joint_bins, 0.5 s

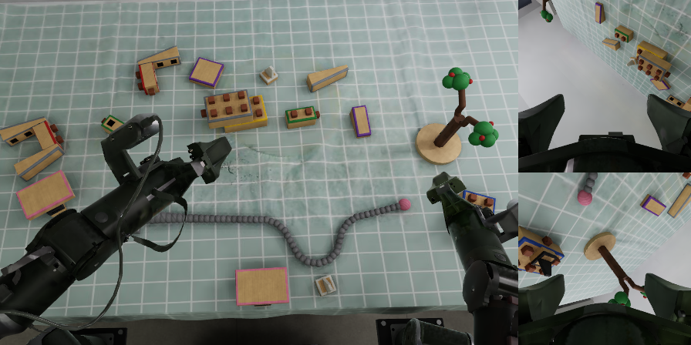R joints -16 42 -24 7 27 36, 228 -353 163, 75 -19 -64, 60 61 53, 91. L joints -43 62 -53 7 24 -64, 268 67 279, 69 -55 -48, 6 69 -72, 100. Camera 3 -12 856, 38 -1 -93, -3 -100 0

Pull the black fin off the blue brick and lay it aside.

116 136 128 136 131 161 229 98 152 101 127 128 79 255
